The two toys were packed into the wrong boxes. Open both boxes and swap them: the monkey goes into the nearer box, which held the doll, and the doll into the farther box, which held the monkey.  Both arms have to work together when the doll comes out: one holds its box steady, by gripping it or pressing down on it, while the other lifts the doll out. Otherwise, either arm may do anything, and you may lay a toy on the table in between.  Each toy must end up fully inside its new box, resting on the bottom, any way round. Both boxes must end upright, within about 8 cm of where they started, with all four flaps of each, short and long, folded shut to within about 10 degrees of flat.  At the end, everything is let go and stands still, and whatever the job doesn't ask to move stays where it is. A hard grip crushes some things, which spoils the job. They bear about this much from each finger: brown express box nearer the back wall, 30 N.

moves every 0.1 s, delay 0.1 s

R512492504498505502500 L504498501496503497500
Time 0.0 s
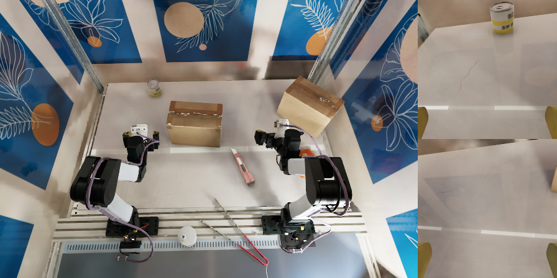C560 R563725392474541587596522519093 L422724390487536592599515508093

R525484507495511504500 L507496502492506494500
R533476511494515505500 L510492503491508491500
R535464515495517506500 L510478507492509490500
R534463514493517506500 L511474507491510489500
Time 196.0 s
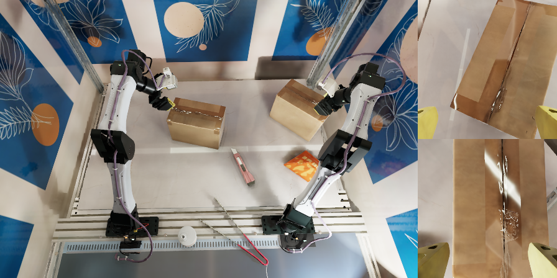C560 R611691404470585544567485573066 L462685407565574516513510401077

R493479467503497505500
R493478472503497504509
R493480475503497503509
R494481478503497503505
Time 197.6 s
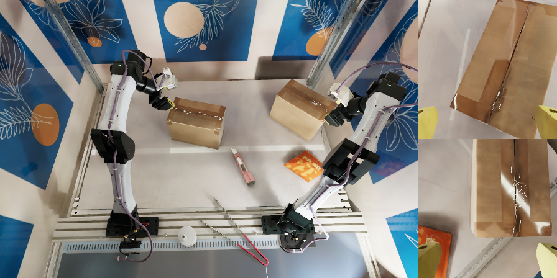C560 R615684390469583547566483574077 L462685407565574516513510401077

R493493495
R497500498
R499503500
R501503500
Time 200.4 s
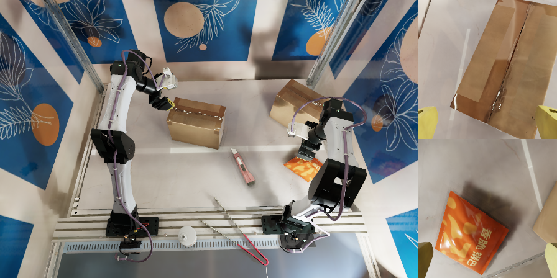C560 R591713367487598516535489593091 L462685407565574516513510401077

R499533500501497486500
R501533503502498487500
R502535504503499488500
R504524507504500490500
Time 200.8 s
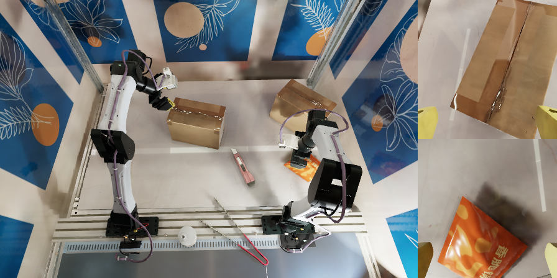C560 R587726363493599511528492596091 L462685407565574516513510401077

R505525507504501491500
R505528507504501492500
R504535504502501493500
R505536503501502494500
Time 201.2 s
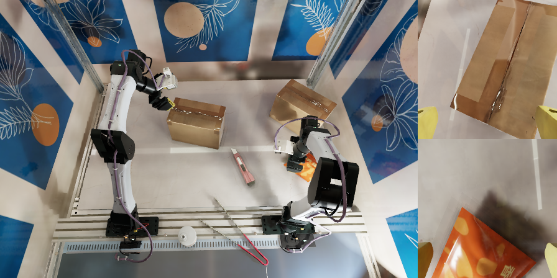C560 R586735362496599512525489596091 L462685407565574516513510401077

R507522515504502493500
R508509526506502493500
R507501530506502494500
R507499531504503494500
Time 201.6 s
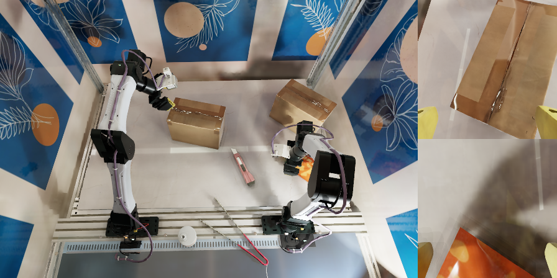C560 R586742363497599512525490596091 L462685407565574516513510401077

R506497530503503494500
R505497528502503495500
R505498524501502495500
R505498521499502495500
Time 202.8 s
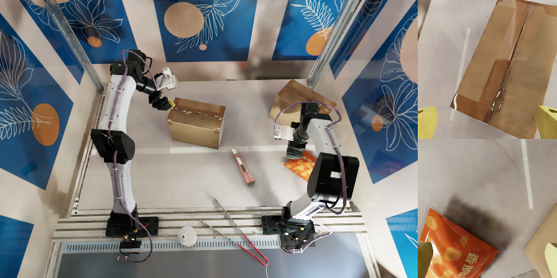C560 R586720374497598518526484595091 L462685407565574516513510401077

R503437494496504504500
R503439495495503504500
R502461494494502503500
R499486491492501502500
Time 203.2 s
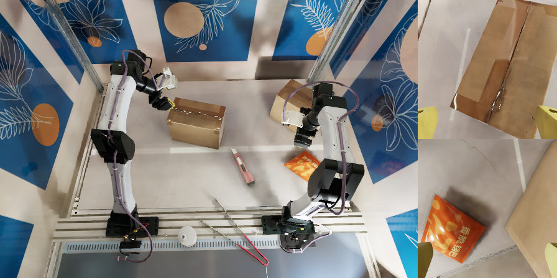C560 R587698376495598521529481594091 L462685407565574516513510401077

R498503487491501502500
R500504491494501501500
R501501496497501500500
hold
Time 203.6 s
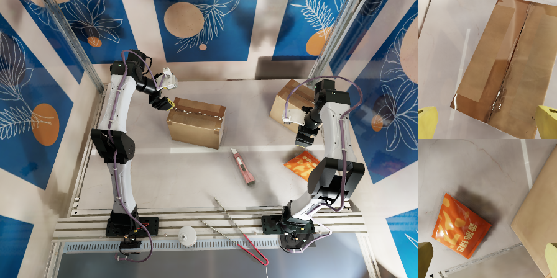C560 R587697374493598516529487595091 L462685407565574516513510401077

hold
hold
R502499502
R502498502
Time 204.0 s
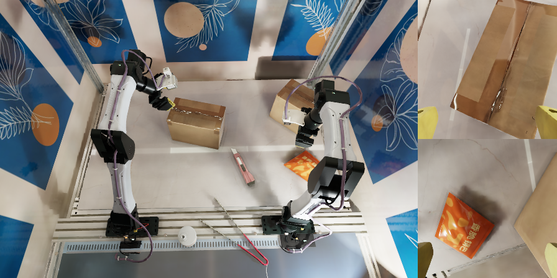C560 R587698373493599514529489595091 L462685407565574516513510401077

R501499502
R501499501
hold
hold
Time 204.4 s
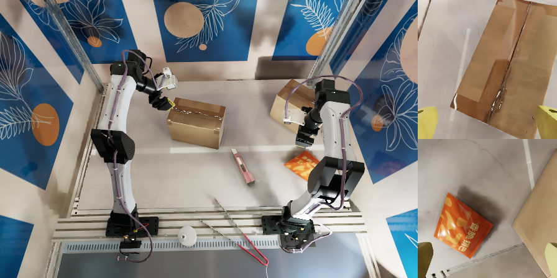C560 R587697374493599515530488595091 L462685407565574516513510401077

R507514501500499497500
R513528502501498495500
R518541503501497493500
R519546501502496493500
R517543502505495492500
R515536502506495493500
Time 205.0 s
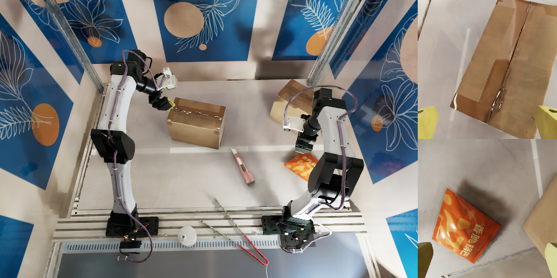C560 R590710372495599510530492595091 L462685407565574516513510401077

R514534501507495493500
R515532501508495493500
R514533499507495493500
R512535498506495493500
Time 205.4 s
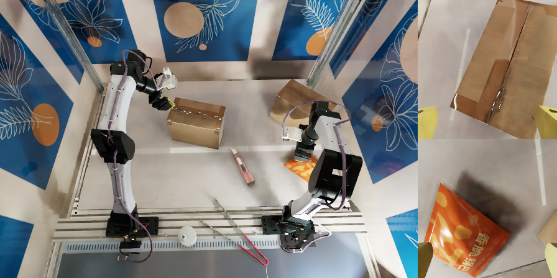C560 R593724369497600509529493596091 L462685407565574516513510401077

R511536499505495494500
R509525501505496495500
R507522502505496496500
R505523503504497496500
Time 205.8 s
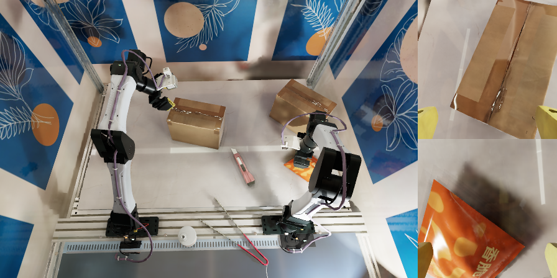C560 R595733367499599510527490596091 L462685407565574516513510401077

R503528498502497497500
R503530497501497497500
R504519498503497497500
R504508499504497496500
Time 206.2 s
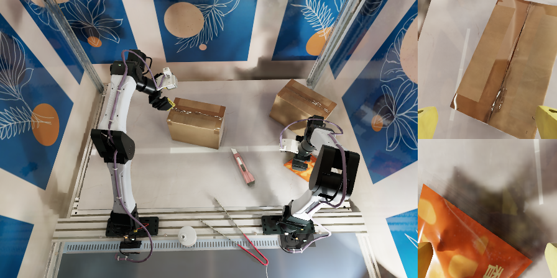C560 R595740366500599511527489596091 L462685407565574516513510401077

R502502507504497497500
R499502513503498497500
R498502516502498497500
R499502518501498498500
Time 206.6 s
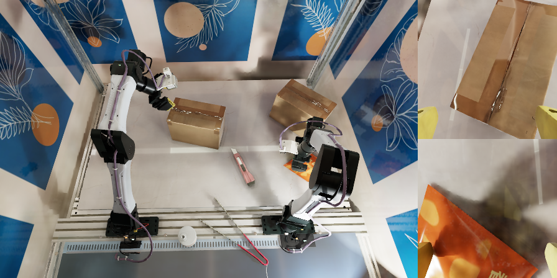C560 R595741367500599511527489596091 L462685407565574516513510401077

R498501518
R498501516500499498500
R497501508
R497502501
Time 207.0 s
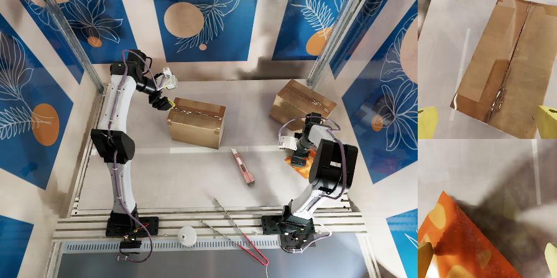C560 R595741372500599512526488596091 L462685407565574516513510401077

R497487495501499498500
R496471493502499498500
R492456491502499499500
R488443493504499501500
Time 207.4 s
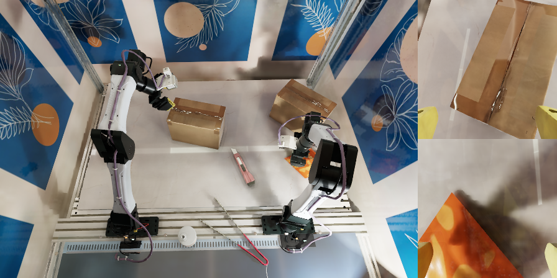C560 R594739371500599512526489596091 L462685407565574516513510401077

R486437493503500502500
R484437489501500504500
R482438486499501506500
R480438485499501507500
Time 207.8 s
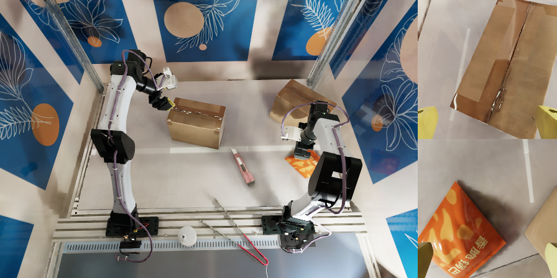C560 R593719373501599517527484595091 L462685407565574516513510401077

R483439489497501507500
R486441494496502508500
R488461494496501507500
R488488490494500506500
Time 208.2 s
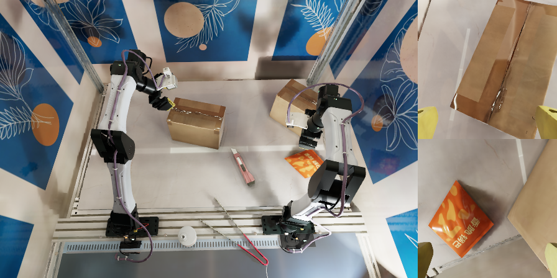C560 R592698374498598521530481593091 L462685407565574516513510401077

R489506485492499505500
R491507490494499504500
R492505494497499504500
R492504497498499503500
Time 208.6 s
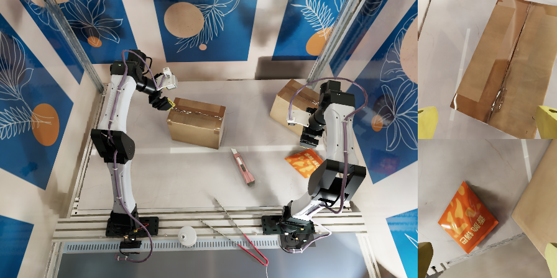C560 R591696372496599516531486594091 L462685407565574516513510401077

R493503498
R495503498
R496503498
R498503498
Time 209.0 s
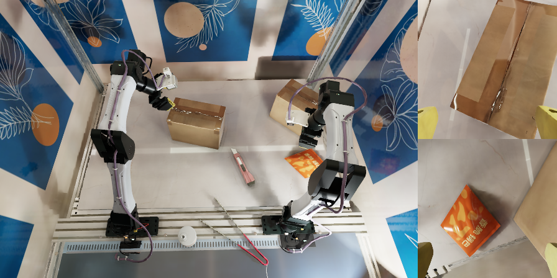C560 R589696372494599515531487594091 L462685407565574516513510401077

R499502499
hold
hold
hold
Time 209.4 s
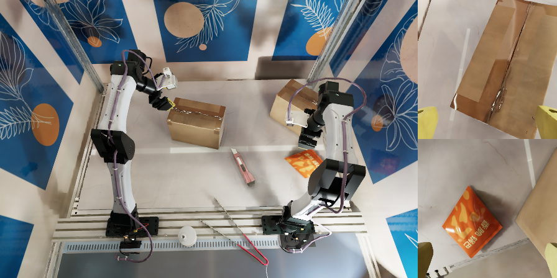C560 R589697371494599514531488595091 L462685407565574516513510401077

hold
hold
hold
hold
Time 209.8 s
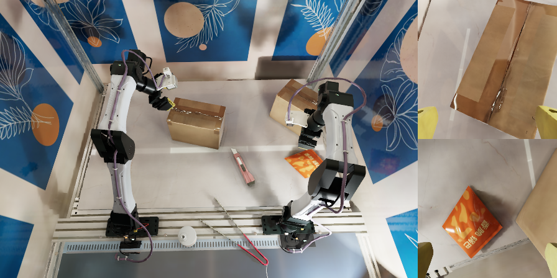C560 R589697371494599514531488595091 L462685407565574516513510401077

hold
hold
hold
hold
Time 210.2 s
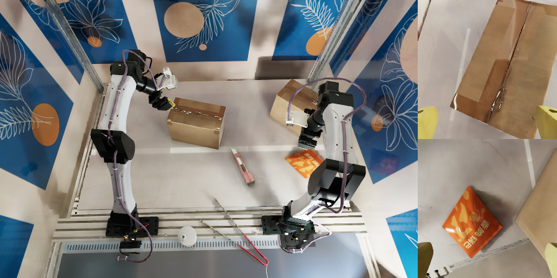C560 R589697371494599514531488595091 L462685407565574516513510401077

hold
hold
hold
hold
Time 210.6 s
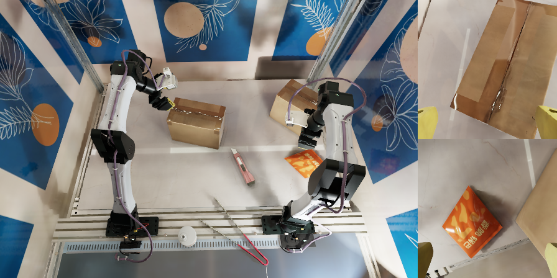C560 R589697371494599514531488595091 L462685407565574516513510401077

done
